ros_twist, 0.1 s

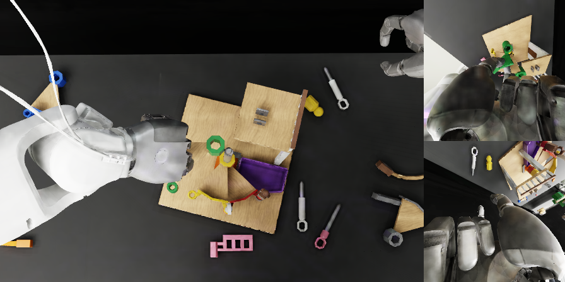R 583 -268 250, 2 26 -97, -100 6 0, 30, tips -50 -75 196, -46 -113 196, -26 -77 96, -8 -80 90, 10 -86 79. L 387 110 274, 26 4 -97, 24 -97 2, 2, tips -41 90 187, -40 98 187, -25 79 99, -6 81 93, 14 87 84. Camera 260 33 1030, 20 0 -98, 2 -100 0

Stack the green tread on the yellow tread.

right_twist: {linear: {x: 0.000, y: 0.000, z: 0.000}, angular: {x: 0.00, y: 0.00, z: 0.00}}
right_gripper: {position: 0.031}
right_thumb: {thumb_x: 0.000, thumb_y: 0.000, thumb_z: 0.000}
right_index: {index_x: 0.000, index_y: 0.000, index_z: 0.000}
right_middle: {middle_x: 0.000, middle_y: 0.000, middle_z: 0.000}
right_ring: {ring_x: 0.000, ring_y: 0.000, ring_z: 0.000}
right_little: {little_x: 0.000, little_y: 0.000, little_z: 0.000}
left_twist: {linear: {x: -0.002, y: -0.061, z: -0.060}, angular: {x: 0.00, y: 0.00, z: 0.00}}
left_gripper: {position: 0.000}
left_thumb: {thumb_x: 0.000, thumb_y: 0.000, thumb_z: 0.000}
left_index: {index_x: 0.000, index_y: 0.000, index_z: 0.000}
left_middle: {middle_x: 0.000, middle_y: 0.000, middle_z: 0.000}
left_ring: {ring_x: 0.000, ring_y: 0.000, ring_z: 0.000}
left_little: {little_x: 0.000, little_y: 0.000, little_z: 0.000}
